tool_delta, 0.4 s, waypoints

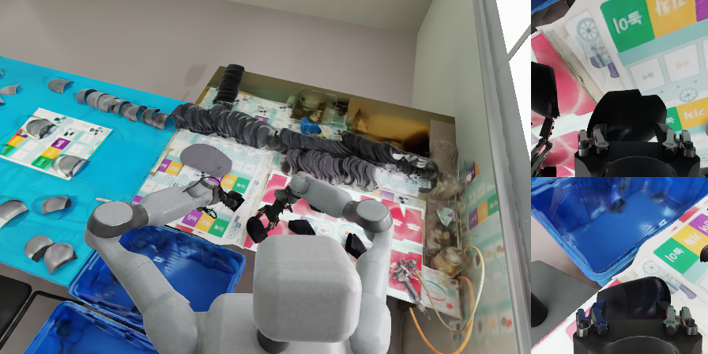R -18 1251 575, -57 77 -29, -46 -1 89, 66. L -137 1199 689, 34 86 37, -73 0 68, 66. Camera 1332, 1 83 56, 100 -1 0

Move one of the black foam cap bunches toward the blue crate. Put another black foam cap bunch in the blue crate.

R488499515500501502460 L551468472498499495461
